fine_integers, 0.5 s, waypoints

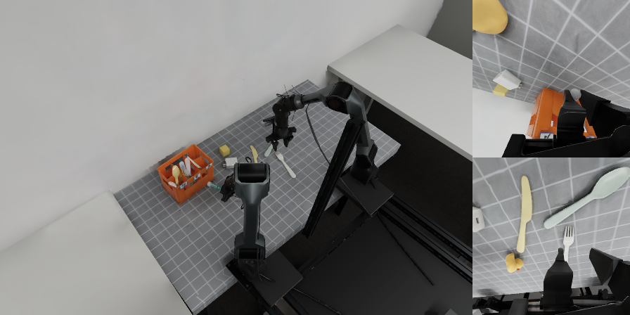R 312 -157 69, -17 5 -99, -24 -97 -1, 49. L 295 175 65, 49 17 -86, -46 89 -8, 19. Camera -286 585 1197, 47 -39 -79, -63 -78 0
31241,-15728,6937,-30779,3777,2653,4886,29490,17522,6469,-6409,25222,608,1893

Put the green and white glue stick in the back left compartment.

31441,-15798,6927,-30748,3820,2628,4934,32032,22618,15781,-15442,20829,-1662,0
